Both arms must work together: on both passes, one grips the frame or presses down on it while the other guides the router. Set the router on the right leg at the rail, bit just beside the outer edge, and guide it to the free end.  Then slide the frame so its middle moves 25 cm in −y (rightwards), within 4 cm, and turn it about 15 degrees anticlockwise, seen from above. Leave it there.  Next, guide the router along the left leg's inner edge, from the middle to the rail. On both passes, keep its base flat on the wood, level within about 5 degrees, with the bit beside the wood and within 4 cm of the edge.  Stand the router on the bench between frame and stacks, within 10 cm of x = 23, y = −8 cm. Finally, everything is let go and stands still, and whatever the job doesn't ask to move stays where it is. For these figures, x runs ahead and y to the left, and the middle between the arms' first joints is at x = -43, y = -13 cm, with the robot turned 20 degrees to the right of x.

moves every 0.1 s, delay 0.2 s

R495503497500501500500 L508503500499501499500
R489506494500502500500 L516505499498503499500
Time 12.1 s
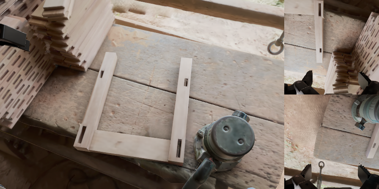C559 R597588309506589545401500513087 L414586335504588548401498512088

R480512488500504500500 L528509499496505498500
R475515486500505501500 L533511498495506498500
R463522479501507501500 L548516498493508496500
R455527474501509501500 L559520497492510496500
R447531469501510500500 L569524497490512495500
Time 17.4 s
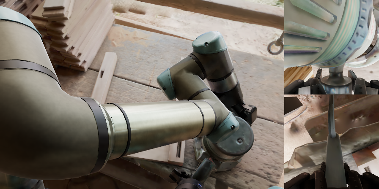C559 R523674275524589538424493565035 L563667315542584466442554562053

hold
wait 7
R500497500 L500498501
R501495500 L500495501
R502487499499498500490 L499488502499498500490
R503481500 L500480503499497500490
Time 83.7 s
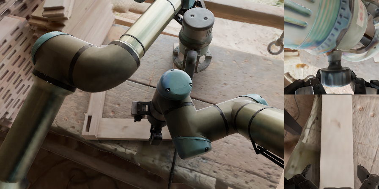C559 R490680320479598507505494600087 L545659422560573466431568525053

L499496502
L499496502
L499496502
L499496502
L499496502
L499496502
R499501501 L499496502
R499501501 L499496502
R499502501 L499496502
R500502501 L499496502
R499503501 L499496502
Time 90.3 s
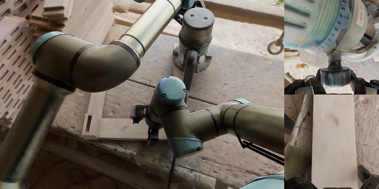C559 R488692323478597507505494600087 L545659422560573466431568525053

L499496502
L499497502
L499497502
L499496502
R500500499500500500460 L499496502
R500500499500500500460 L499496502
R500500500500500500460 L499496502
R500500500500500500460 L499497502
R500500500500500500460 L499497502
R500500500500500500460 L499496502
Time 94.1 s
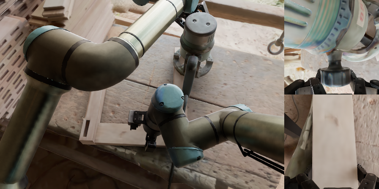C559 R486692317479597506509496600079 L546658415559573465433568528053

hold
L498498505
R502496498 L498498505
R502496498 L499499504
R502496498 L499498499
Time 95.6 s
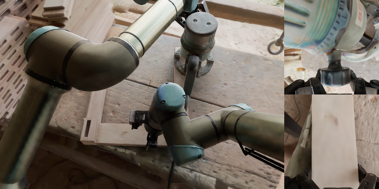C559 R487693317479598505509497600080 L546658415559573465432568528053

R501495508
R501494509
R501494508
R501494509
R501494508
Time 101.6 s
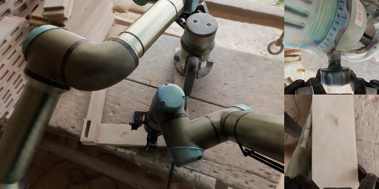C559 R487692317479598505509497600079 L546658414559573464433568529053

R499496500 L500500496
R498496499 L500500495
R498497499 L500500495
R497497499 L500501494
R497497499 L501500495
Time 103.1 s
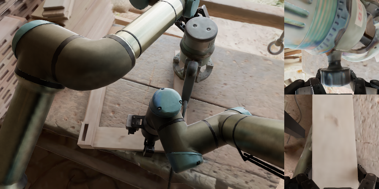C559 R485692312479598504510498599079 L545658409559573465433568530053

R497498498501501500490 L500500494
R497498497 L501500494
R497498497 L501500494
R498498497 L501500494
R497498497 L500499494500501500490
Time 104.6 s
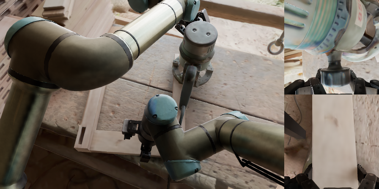C559 R482692308480598505512497599079 L545657403558573463434569531053

R498499498 L500500495
R498499498 L500500496
R499499498 L501500496
R498499498 L501500496499501501490
R498499498 L501500496
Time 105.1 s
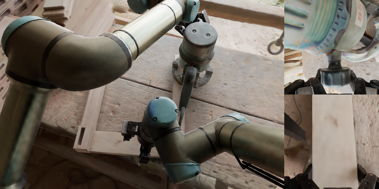C559 R482692308479598506513496599079 L545657402558573463434568531053

R498499498 L501500496
R498499498 L501500497
R498499498 L501500497
R498499498 L500500497
R499499498500501500490 L500500497
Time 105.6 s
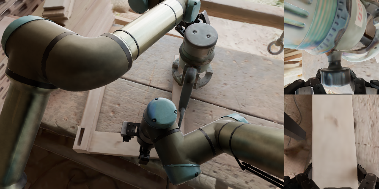C559 R481692307479598506513496599079 L545658401557573462434568531053

R499499498 L500500497
L501500498
hold
hold
hold
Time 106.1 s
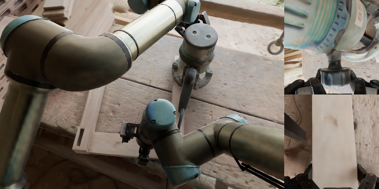C559 R481691306479598506514496599079 L544658401557573462434568531053

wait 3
R499499500500500500514
R499499500500500500508
R499499500500500500508
R500499500500500500505
hold
hold
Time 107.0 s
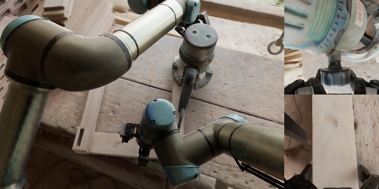C559 R481691306479598506514497599087 L544658401557573462434568531053

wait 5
R501495500
R502490499
R505476499
R507466498
R514452498501496499500
R520446498502491497500
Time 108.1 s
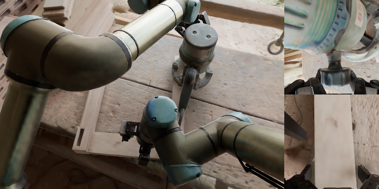C559 R483684306479598506514497599087 L544658401557573462434568531053

R528454501505481493494
R532467503507474490494
R534476504508469488490
R534476504508469488495
R533476506508468487492
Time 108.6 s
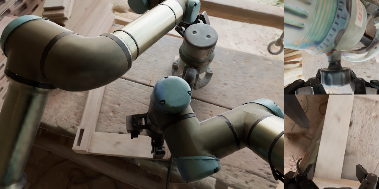C559 R495665306488599509483489598081 L544658401557573462434568531053

R533475508508468487500
R531472515508469488493
R530470522508469488500
R526465534508469488500
R523462543507469488500
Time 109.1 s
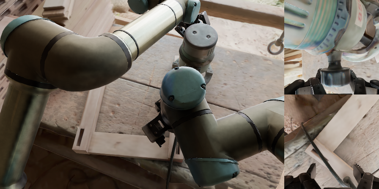C559 R509653312501598520435486575070 L544658401557573462434568531053

R520464551507470488500
R520470553507471488500
R515494545506479491500
R511513535503486495500
R506524519501494498500
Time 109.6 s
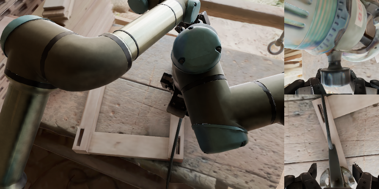C559 R519638333506594533407494536070 L544658401557573462434568531053

R503518510
R501510503
R501505501
R501502500
hold
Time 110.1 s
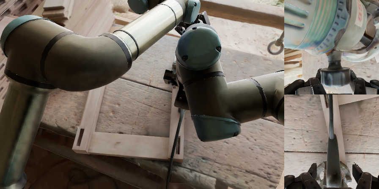C559 R520645339506594534405495531070 L544658401557573462434568531053

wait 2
R500504501
R500506502
R501512504500500500495
R501516506500500500495
R502524508500500500491
R502527510500501500495
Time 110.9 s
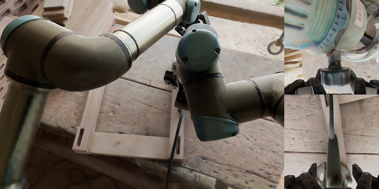C559 R520649340506594534405495531065 L544658401557573462434568531053

R503526510500501501492
R502522509
R501515505499500500495
R500511503
R501504502
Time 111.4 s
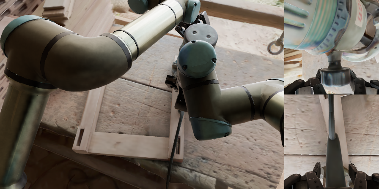C559 R521659344506594534405494531057 L544658401557573462434568531053

R500502501
hold
hold
hold
R500500500500500500460
R500500500500500500460
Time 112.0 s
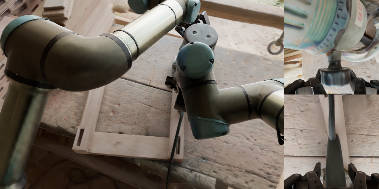C559 R521660344506594534405495531056 L544658401557573462434568531053

R500500500500500500460
R500500500500500500463
R500500500500500500465
R500500500500500500465
R500500500500500500465
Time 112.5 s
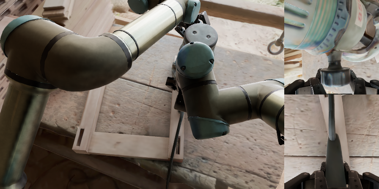C559 R521660344506594534405495531035 L544658401557573462434568531053

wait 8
R500496500 L500497499
R501493500 L500494500
R501485497499498499490 L498486498499499499490
R501477497499497499490 L497478497499498498490
R498479482499497499490 L494481483499498497490
R495486470 L494488470
R493493458500499500490 L493495457499499498490
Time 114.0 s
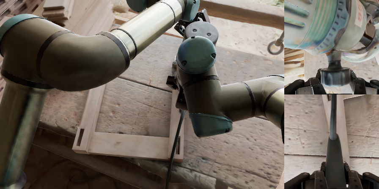C559 R522655342507595531404497529035 L543653399559572462434569529053

R494495456 L493495456
R493496454500499499490 L492497454499498499490
R493496455 L493496454
R493497455500499499490 L493497454
R493497455 L493497454500499498490
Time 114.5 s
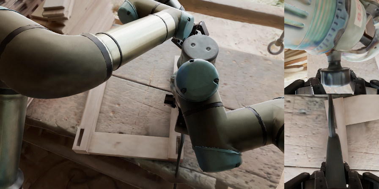C559 R519654321507595530404498528035 L539653378560570462434570526053

R493497455500498500490 L493497454
R493496455 L493497454499499498490
R493497455500498499490 L493497454
R493497455 L493498454
R493497455 L493497454499499499490
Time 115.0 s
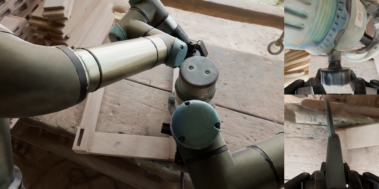C559 R516654299507595529403499526035 L536653356561569462435572525053

R493497454500499500490 L493498454
R493497456 L493498456499498499490
R493498458 L494498458
R494498466500499500490 L495499466
R495499472 L495500471
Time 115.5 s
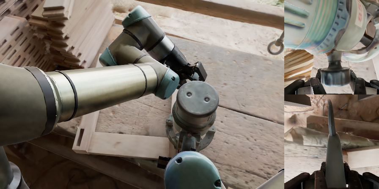C559 R513654278508595529403501524035 L532654336563568462435572522053

R497502484 L498502483
R498504492 L499504491
R499503500 L501503499
hold
R499498501
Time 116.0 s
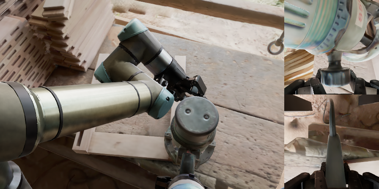C559 R512655270508596528403501523035 L531655328563568462435572523053

R500498501
R500498501
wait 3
R499500501 L500501500500500499490
R499502501 L499502500
R498505501500499499490 L497506501499499499490
R499508500 L496509501
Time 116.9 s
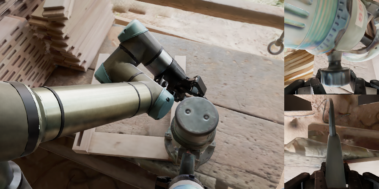C559 R511655270508595529403501523035 L531655328563568463436573523053

R499508500 L496509500499499499490
R500507500499499499490 L497506500
R500504500 L498503500
R500502500 L499502500
L499501499499499500520
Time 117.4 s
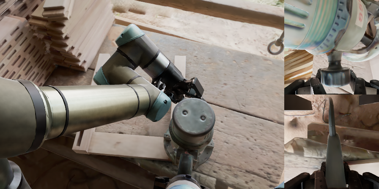C559 R511658271509596528402502522035 L530658328565567463436574522053

L499501499499499500520
L499500499499499500520
L499501500500500501513
hold
hold
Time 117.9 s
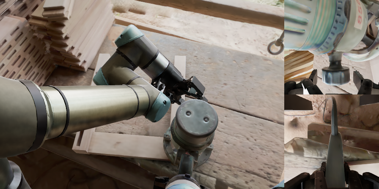C559 R511658271509596528402502522035 L530658328565566463436574521073

hold
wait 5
L500502498502497504500
L499504495503495509500
L499505494504493513500
L498506494503493513500
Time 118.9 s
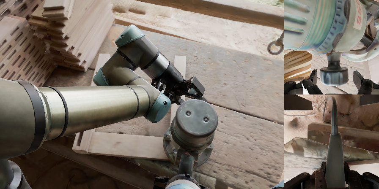C559 R511658271509596528402502522035 L529659328562570466432570520072

L499504496502495508500
L499502498501498503500
hold
hold
hold
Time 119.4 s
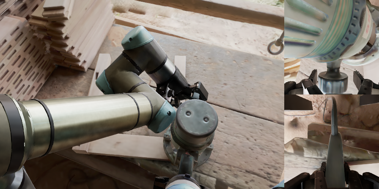C559 R511658271509596528402502522035 L529661326556578472423561517072

L503501499500500500494
L506502498500500500494
L507503498500500500492
L505503498
L503502499
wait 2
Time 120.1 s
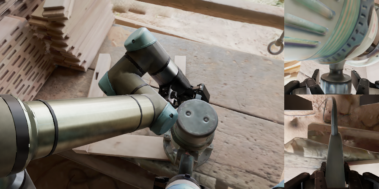C559 R511658271509596528402502522035 L531661325556578472423561518064

hold
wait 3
L500500501500500500460
L500500500500500500460
L500500500500500500460
L499500500500500500460
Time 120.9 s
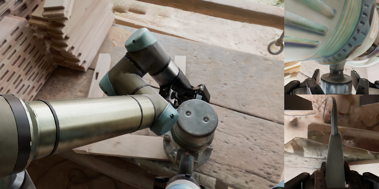C559 R511658271509596528402502522035 L531662325556578472423561517053

L499500500500500500460
L500500500500500500460
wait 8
R500501499501500499490 L498496499501500498490
R500501498502499497490 L497493499502499497490
R500501498503499497490 L497492499503499496490
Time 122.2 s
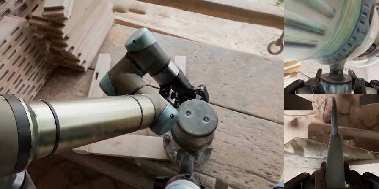C559 R511658270509595528402502522035 L531662325556578472423561518053

R501501498503499497490 L499492500503499497490
R501501499502500498531 L500494500
R501501500501500499531 L501496500
R501501500500500500531 L501497501
R500501499499500500522 L501497500
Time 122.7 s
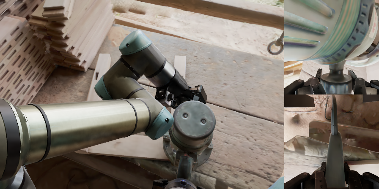C559 R511658270512594532402505521043 L530660325559577475425563519053

R501502498499500500510 L501497500
R501502499 L501498500
L501498501
L501498501
L501498501
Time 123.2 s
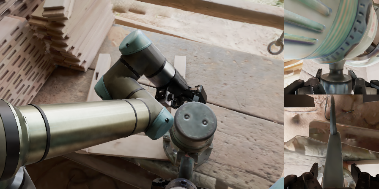C559 R511658270512594532402505521066 L530660325559577475425563519053

L501498500
L501498500
L501498501
R499496496 L501498501
R498493492 L501498501
R494482483 L501498501
R493475476 L501498501
R484471474502499498500 L501498501
R477474476504499497500 L501498501
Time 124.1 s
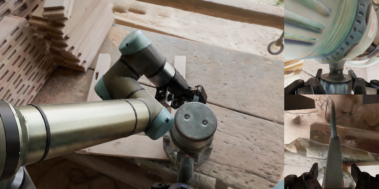C559 R510653264512594531402505521066 L530660325559577475425563519053

R464499504508497494484
R457522529510495492484
R454538549512494489473
R454535550512494489487
R458531556512495490475
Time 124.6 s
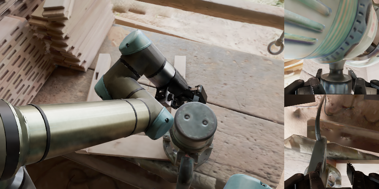C559 R494655268519588543402513516049 L530660325559577475425563519053

R460527560511495491486
R464523564510496492474
R464522565510496491486
R478513541506497495479
R491505517503499498491
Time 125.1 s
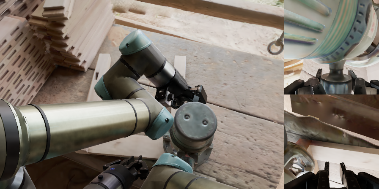C559 R476668296527576559404525512010 L530660325559577475425563519053

R500498500500500500492
R500499500
hold
hold
hold
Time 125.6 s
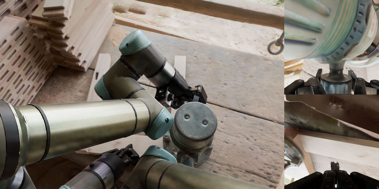C559 R473669300528574561404527512001 L530660325559577475425563519053

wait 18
R499502502
R498504504501500499499
R496510511502499497499
R496514515503499496499
R494520520503498495499
R494522522503498494499
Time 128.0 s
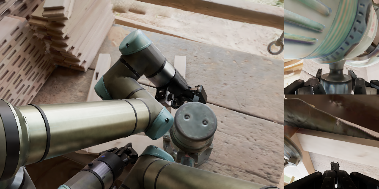C559 R472672303530571563405529512001 L530660325559577475425563519053

R496524518502498495499
R500523512501499497499
R502518506
R502513504
R502507501
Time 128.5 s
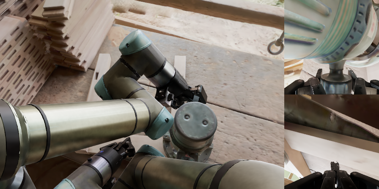C559 R470681310532568566407534511001 L530660325559577475425563519053

R502504500
R501502500
hold
hold
hold
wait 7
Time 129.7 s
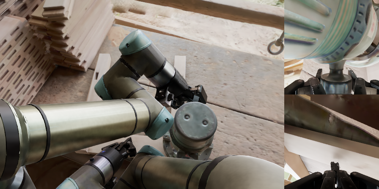C559 R471683310532568566407534511001 L530660325559577475425563519053

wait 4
R500502500
R500503500
R500503500
hold
hold
R500501500
R500502500
R500502500
R500502500
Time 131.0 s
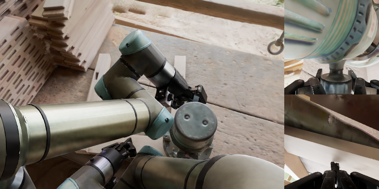C559 R471684310532568566407534511001 L530660325559577475425563519053

hold
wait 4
R501502499
hold
hold
hold
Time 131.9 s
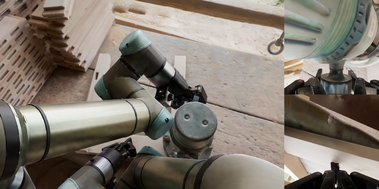C559 R471684310532567566407534511001 L530660325559577475425563519053

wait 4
L501498502
L501498502
L501498504
L501499506
L501499508500500499490
L501499509
L501499509
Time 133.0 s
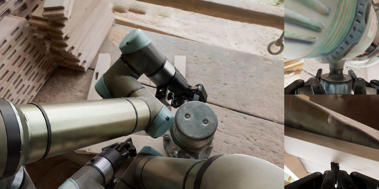C559 R471684311532567566407534511001 L530659326559577475425564519053

L501499509
R500502499 L501499508500500499490
L501499509
R500502499 L501499509
L501498509
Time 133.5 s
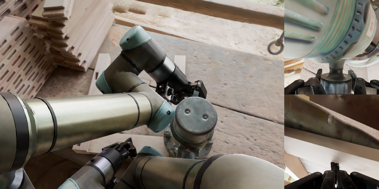C559 R471684311532567566407534511001 L530659329560576475426565518053

L501498509499500499490
R500501499 L501498509
L501499509
L501499509
L501499510
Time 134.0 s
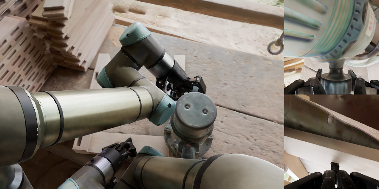C559 R471684311532567566407534511001 L531659333560575474426565518053

L501499510
L501499509
L501498509
L501498510
L501498510
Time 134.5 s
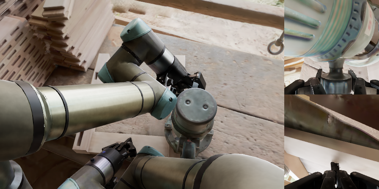C559 R471684311532567566407534511001 L531659336560575474426565518053

L501499510
L501499509
L501499509
L501499509
L501499510500500499490
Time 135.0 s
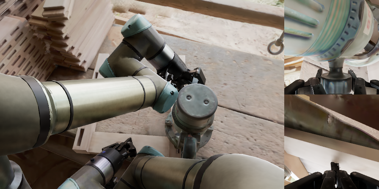C559 R471684311532567566407534511001 L531659340560575474426565518053

L501499510
L500499510
L500498510
L501499510
L501499510
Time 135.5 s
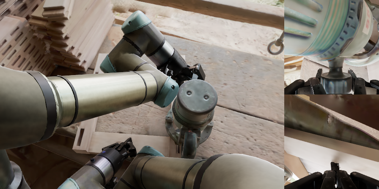C559 R471684311532567566407534511001 L532659344561575473427566518053

L501499509
L500499510
L501499509
L501499510
L501499509
